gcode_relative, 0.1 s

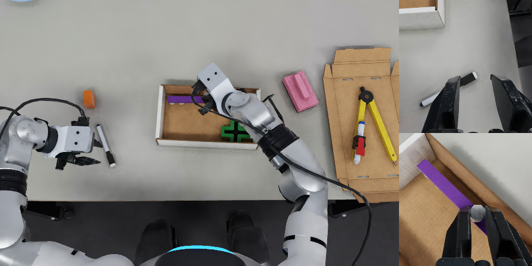R 409 -2 55, 44 46 -77, 70 -72 -2, 14. L 257 227 100, -2 -61 -80, -100 4 -1, 30. Camera 60 6 938, 28 1 -96, 3 -100 0

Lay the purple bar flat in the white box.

T1 G91 G1 X0.0 Y0.0 Z0.0 A0.0 B0.3 C0.0 S0.0
T2 G91 G1 X0.0 Y0.0 Z0.0 A0.0 B0.0 C0.0 S29.5
